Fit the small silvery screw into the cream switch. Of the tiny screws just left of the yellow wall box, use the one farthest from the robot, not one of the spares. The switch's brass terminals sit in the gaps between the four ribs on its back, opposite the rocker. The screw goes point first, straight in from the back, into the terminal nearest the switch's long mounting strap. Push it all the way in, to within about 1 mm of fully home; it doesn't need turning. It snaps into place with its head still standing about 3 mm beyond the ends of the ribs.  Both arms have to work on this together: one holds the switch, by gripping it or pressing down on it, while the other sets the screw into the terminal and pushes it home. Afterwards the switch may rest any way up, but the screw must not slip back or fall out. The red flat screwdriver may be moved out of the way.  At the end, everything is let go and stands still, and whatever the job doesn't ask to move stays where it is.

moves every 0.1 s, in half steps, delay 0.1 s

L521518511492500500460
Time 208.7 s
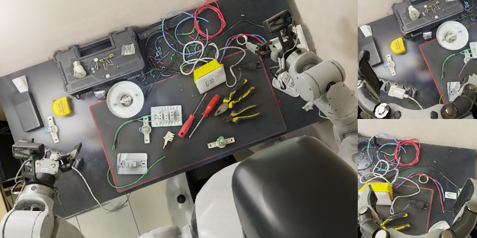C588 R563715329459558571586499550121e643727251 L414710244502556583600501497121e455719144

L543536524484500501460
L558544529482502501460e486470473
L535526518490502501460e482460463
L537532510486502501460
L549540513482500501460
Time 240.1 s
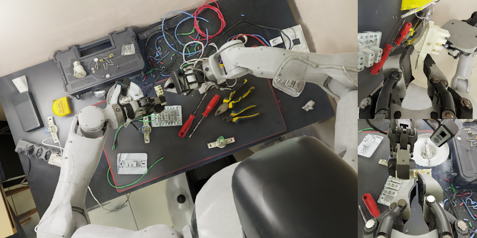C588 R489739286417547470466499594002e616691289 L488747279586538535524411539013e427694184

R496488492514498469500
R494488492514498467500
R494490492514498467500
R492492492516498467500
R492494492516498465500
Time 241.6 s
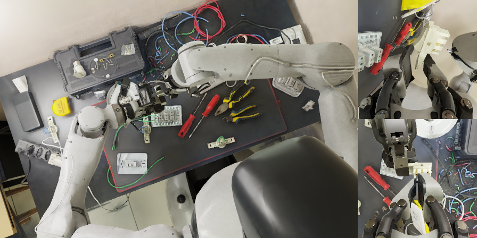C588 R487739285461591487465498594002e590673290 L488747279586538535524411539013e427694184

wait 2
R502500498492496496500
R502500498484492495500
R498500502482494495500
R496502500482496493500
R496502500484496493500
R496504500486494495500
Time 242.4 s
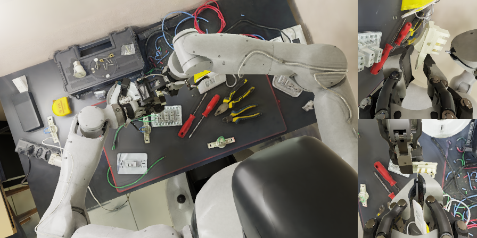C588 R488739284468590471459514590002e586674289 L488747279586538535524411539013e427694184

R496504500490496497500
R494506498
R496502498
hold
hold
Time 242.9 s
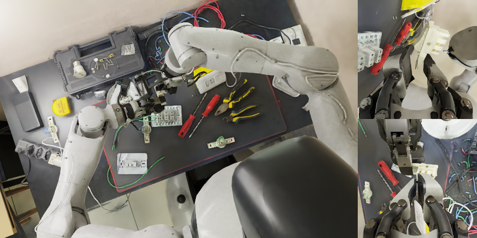C588 R487740284470589467457519588002e582675288 L488747279586538535524411539013e427694184

hold
R500504498
R498506498
R498504500
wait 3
R500504498
R498506496
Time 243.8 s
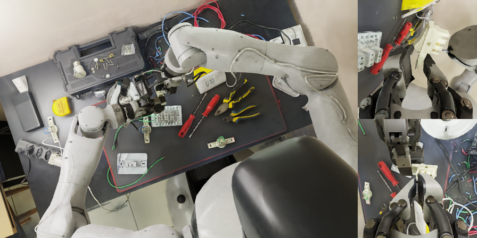C588 R487740284470589466458519589002e582676288 L488747279586538535524411539013e427694184

R498506498
R498506498
R500508498
R498506498
R498506498
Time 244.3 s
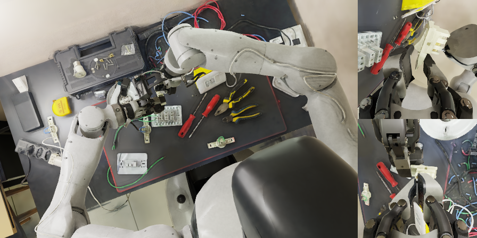C588 R486741284470589467458519589002e582676288 L488747279585538535524411539013e427694184

R500506496
R500506496
R500506498
R500504498
hold
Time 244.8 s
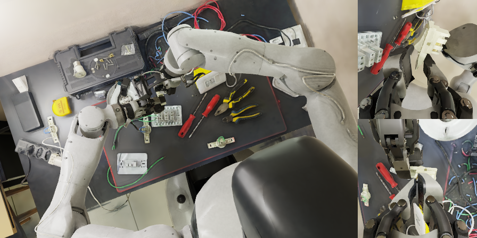C588 R486742284470589467458519589002e582677288 L488747279585538535524411539013e427694184

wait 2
R500502498500500500508
R500502498500500500508
R502500500500500500506
hold
R506490504
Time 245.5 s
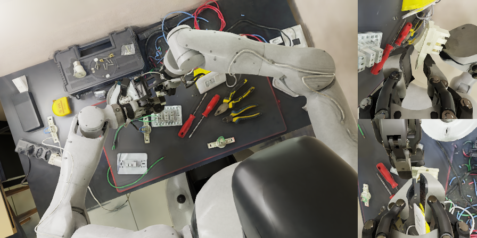C588 R486742283470589466457519588008e582676288 L488747279585538535524411539013e427694184

R512480505
R508482508
R502488506
R500494504
R500494504
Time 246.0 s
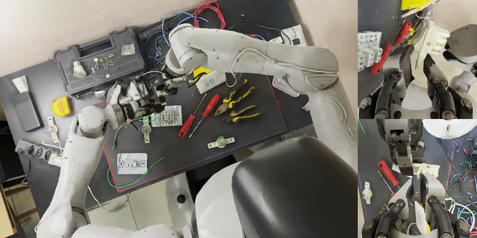C588 R487741284470589466457519588009e583676288 L488747279586538535524411539013e427694184

R500494504
R500494504
R498496502
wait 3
R517484515502512506500
R536468530507522512500
R549464549509526514500
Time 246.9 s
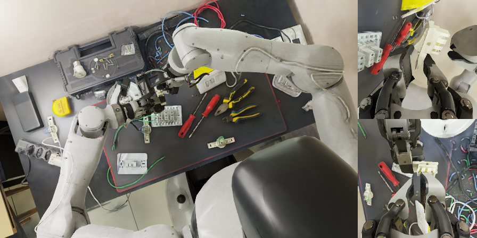C588 R490737286464589471464516592009e589675290 L488747279585538535524411539013e427694184

R549468555509526514500
R530482536504516508500
R528488539504516506500 L498504502499502512490
R531486550507520510500 L494510504497502526490
R531486548506518508500e550510501 L496500504499504522490
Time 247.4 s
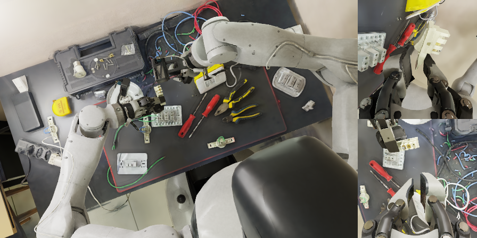C588 R499732298452586484481508598009e605673292 L487749279582547534532414540013e427693184

R529490551506516508500e544514500 L498500504499506520490
R531492554504518508500 L498508504497506524490
R531496554504518506500 L502504506499504520490
R527496557506516506500 L504504506499506520490
R527498561506518508500 L504508506497508526490
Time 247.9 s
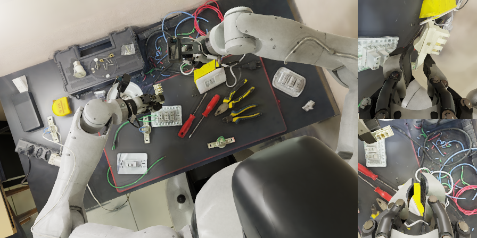C588 R505729310446584495494502600009e615674292 L486751280573561530548422541013e426691187

R527498555504516506500 L506504508499506522490
R516502527502508502500 L506506508499508524490
R504502508 L504514508496508530490
L511512511496510532490
L513512511496512532490
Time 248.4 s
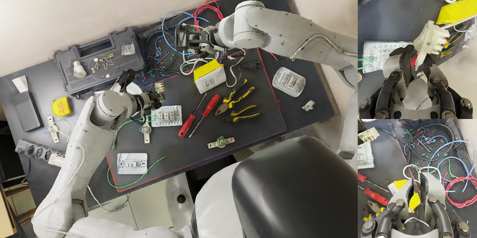C588 R509729318444583502502499600009e619674291 L486754282557579524568439540013e427689194

L513516509494512532490
L513516509494512532490e519502553
L513518509492512532490e523500557
L513520509492512531490
L511522509492512531490
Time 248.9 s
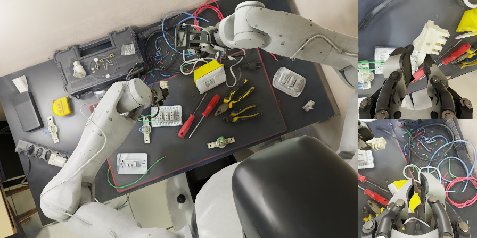C588 R509729318444583502502499600009e619674291 L489760284532594513586465536013e431688207

L509526510490512533490
L508526508488512533490
L506526508488512531490
L504532508493510520490
L502534506497506512490
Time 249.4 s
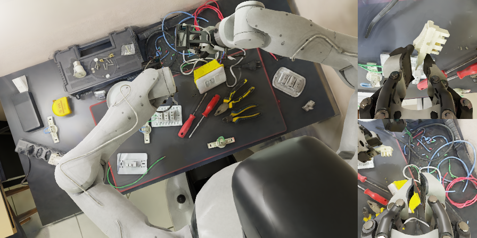C588 R509729318444583502502499600009e619674291 L491767286506600502595493529013e440685223

L500532500496502508490
L504528498
L502524500498502504490
L500518498
L502514498
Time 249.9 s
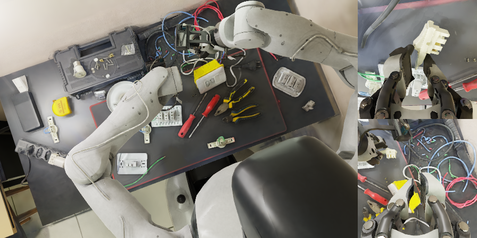C588 R509729318444583502502499600009e619674291 L491773287500600500596499527013e444687227

L502514498
L502514498
L500512498
L500512498
L500512498
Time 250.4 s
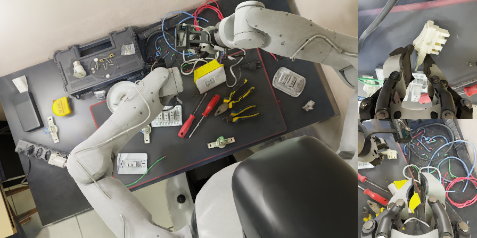C588 R509729318444583502502499600009e619674291 L491776287500600500596500527013e445688227

L500508496
L500504498e500494504
Le500492504
hold
hold
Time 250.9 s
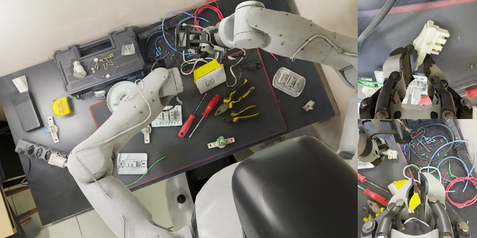C588 R509729318444583502502499600009e619674291 L491777287500600500596500527013e446688228

L500502498500500500516
L502502498500500500516
L502500498500500500513
hold
hold
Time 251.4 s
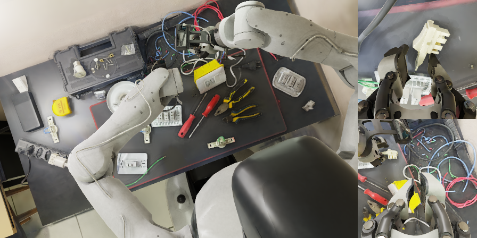C588 R509729318444583502502499600009e619674291 L491777287500600500596500527028e445687228

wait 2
L500480502
L498460502
L490434501
L482418497
L461410482
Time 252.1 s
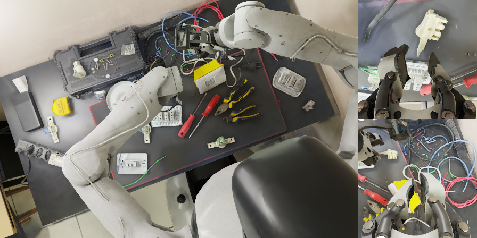C588 R509729318444583502502499600009e619674291 L490766285500600499596500527028e442681226

L446410465
L463446476
L488482495
hold
hold
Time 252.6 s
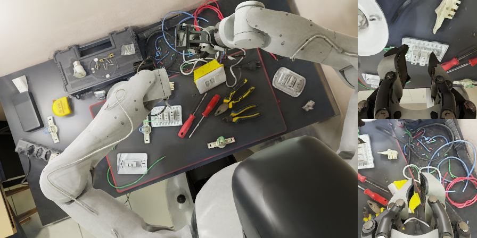C588 R509729318444583502502499600009e619674291 L483755281500600500596500527028e436673220

hold
hold
hold
hold
hold
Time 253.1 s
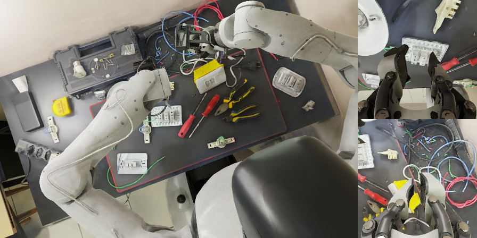C588 R509729318444583502502499600009e619674291 L483755281500600500596500527028e436673220

hold
hold
hold
hold
hold
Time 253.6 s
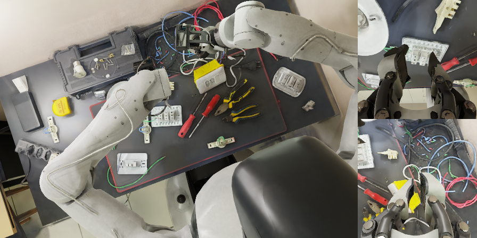C588 R509729318444583502502499600009e619674291 L483755281500600500596500527028e436673220

done
